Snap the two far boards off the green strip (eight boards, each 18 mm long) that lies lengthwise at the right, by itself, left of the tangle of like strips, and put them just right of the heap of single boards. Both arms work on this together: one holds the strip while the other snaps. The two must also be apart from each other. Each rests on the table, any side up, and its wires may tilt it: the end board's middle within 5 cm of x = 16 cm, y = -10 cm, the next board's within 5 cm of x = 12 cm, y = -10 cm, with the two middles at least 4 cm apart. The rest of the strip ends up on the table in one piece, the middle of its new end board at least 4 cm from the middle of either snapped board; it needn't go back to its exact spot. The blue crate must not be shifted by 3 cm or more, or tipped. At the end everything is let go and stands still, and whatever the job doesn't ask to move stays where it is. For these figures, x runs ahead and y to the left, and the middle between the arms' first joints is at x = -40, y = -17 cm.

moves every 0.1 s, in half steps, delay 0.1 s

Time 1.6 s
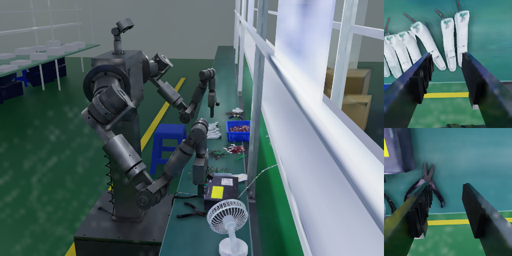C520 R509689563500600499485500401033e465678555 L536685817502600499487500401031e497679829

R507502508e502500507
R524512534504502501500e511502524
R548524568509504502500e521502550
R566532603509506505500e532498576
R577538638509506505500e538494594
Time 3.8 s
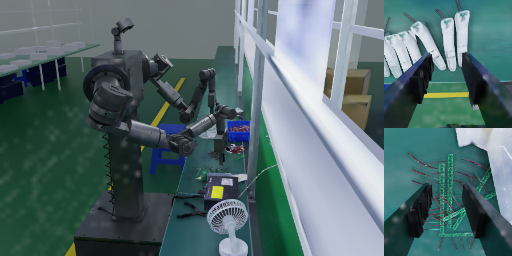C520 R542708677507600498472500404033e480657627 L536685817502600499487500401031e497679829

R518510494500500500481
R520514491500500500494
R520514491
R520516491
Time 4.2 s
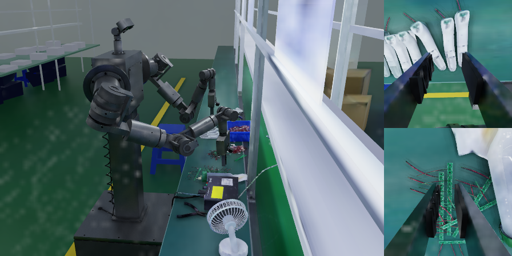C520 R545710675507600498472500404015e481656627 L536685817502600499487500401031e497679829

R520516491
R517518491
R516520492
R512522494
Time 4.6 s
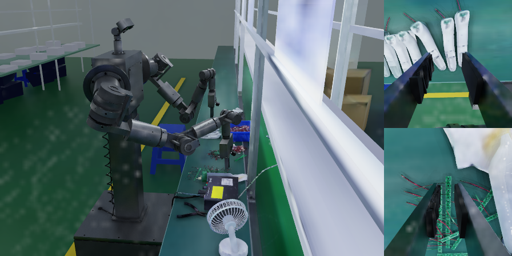C520 R549714674507600498472500404015e483654626 L536685817502600499487500401031e497679829

R511524496
R508524496
R505522497
R501516498
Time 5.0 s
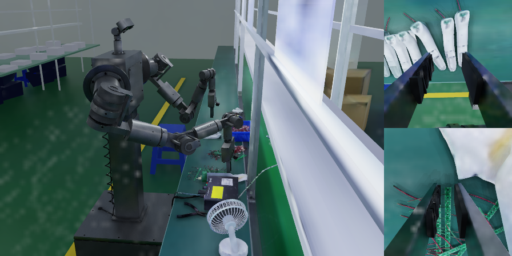C520 R552719673507600498472500404015e484654625 L536685817502600499487500401031e497679829

R498510499
R500510500
R500508500e493500509
R498504499e493502509
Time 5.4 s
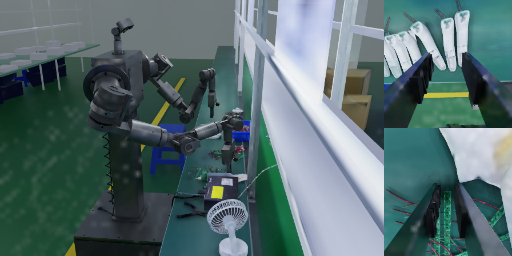C520 R552722673507600498472500404015e483654625 L536685817502600499487500401031e497679829

R498504503
R500504500
R500502500500500500491
R500502500500500500491
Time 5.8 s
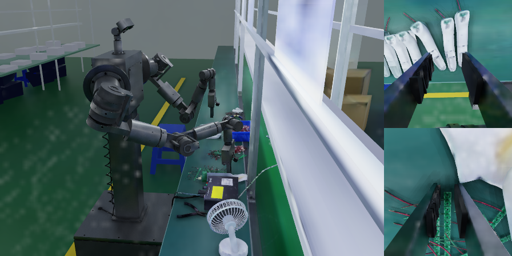C520 R552722673507600498472500404011e482654626 L536685817502600499487500401031e497679829

hold
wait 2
R500494500
R500490500
R500484500503500502500
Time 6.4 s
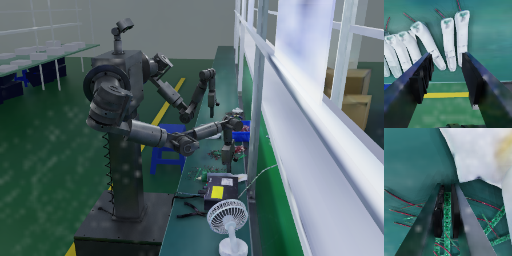C520 R552722673507600498472500404008e483654626 L536685817502600499487500401031e497679829

R500478500509500505500
R500480500510516503500
R500486500506530502500
R500490500506534502500
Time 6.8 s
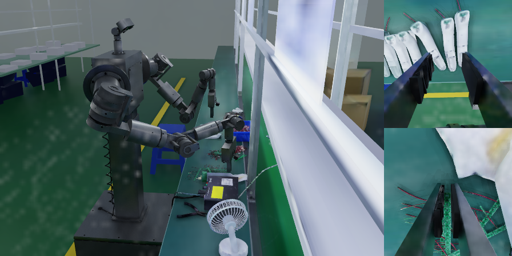C520 R552718673505600503464505407008e483654625 L536685817502600499487500401031e497679829

R500488500507534501500
R500490500507534501500
R500490500509534502500
R498488499508534503500
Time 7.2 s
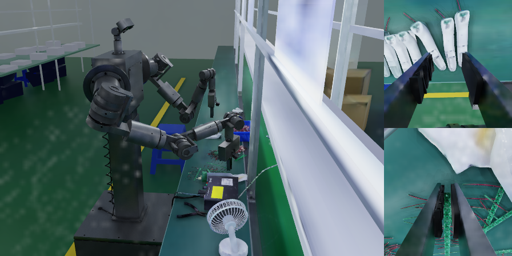C520 R552715673505600507441509420008e482656625 L536685817502600499487500401031e497679829

R500488500506534502500
R499494502504518501500
hold
hold
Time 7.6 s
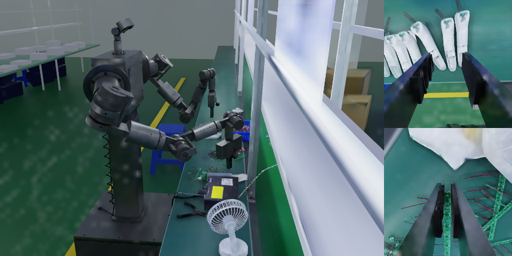C520 R552713673505599510427511432008e481657625 L536685817502600499487500401031e497679829

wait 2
R502500504500504500500e499500502
R500502516501512498500e497498508
R498502532504522498500e493498515
R498504544506530499500e491494521
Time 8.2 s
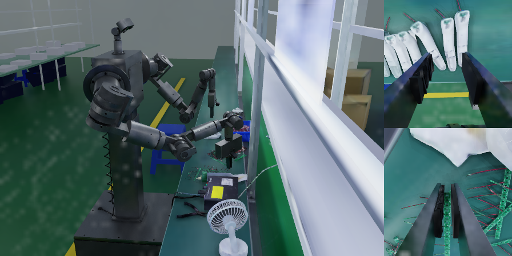C520 R552713676507599511423512438008e480656626 L536685817502600499487500401031e497679829

R498504554506536499500e489490527
R496502560508540499500e486492530
R493502563511542499500e485494529
R490502564510540500500e486494527
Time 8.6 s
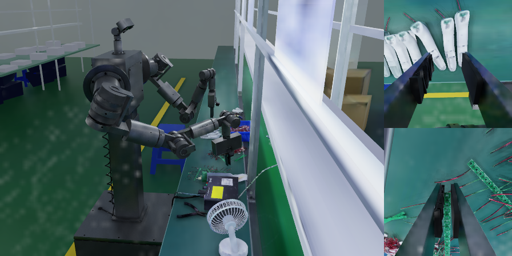C520 R551714687511598514408516464007e478655632 L536685817502600499487500401031e497679829

R490502558510536500500e487490526
R492500549508532499500e487494523
R491500537507524501500e491494518
R495498522504512501500e494494511
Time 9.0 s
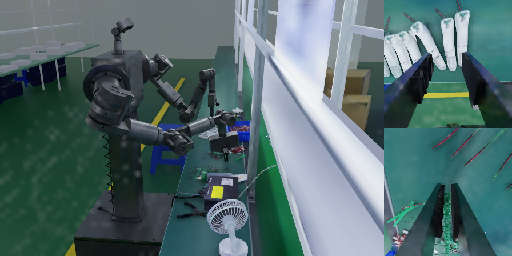C520 R550714699516597518402518490007e475654636 L536685817502600499487500401031e497679829

R498500509e499496504
hold
hold
hold
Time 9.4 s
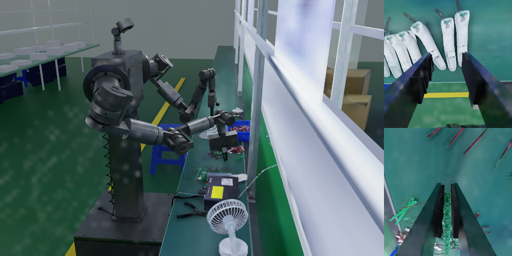C520 R549714701516597518402517494007e475653637 L536685817502600499487500401031e498679829

hold
L505500494498502499500e501498498
L518498481499508494500e503496500
L531498464497518490500e507494501
L543500445497526488500e509492502
L553500427498532483500e512490502
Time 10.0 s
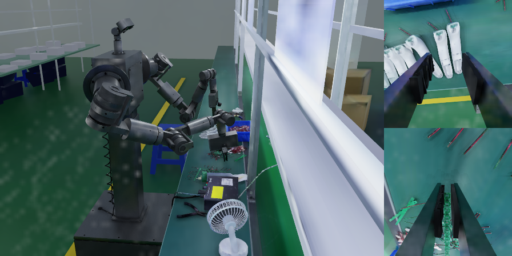C520 R549714701516597518402517494007e475653637 L541685811508600497478499403031e498678829

L556502409496536482500e513488503
L554504393495542481500e514486501
L550506379495548478500e514486501
L542510370493550479500e516484502
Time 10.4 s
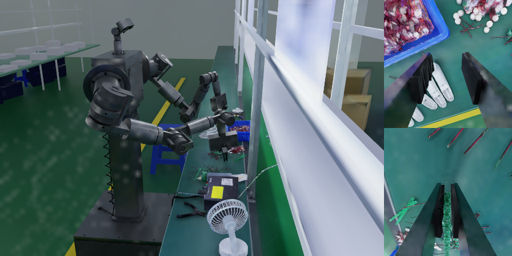C520 R549714701516597518402517494007e475653637 L553686789521597489450501414031e501675829

L531518364495550481500e517484501
L518524361494550482500e517484501
L505528361492550484500e516484500
L496534367492548484500e516484500
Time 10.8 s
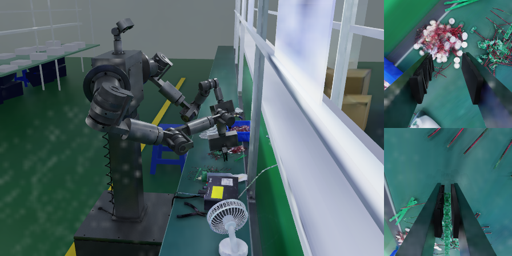C520 R549714701516597518402517494007e475653637 L559690758528592473421506439031e505672829

L484540375493546487500e514484501
L477544387493544487500e513486500
L474544400493540489500e511488499
L470544415493534492500e511488499
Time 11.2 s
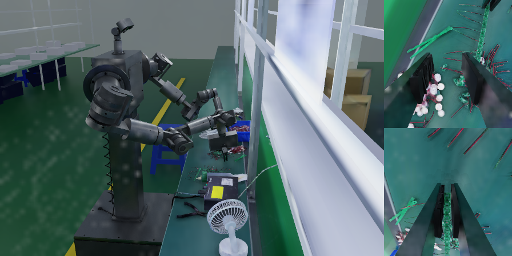C520 R549714701516597518402517494008e475653637 L555698731525587458406512469031e508669829

L472542429493530492500e510490500
L474538446495524493500e507492501
L478530460497518495500e506492499
L484522472498514496500e506494499
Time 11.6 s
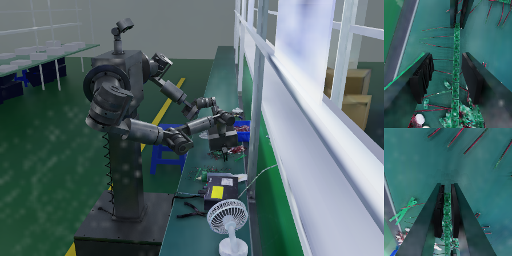C520 R549714701516597518402517494008e475653637 L549707716520584449402516488031e510666828

L492514484498508499500e503498500
L499506494e500500500
hold
hold
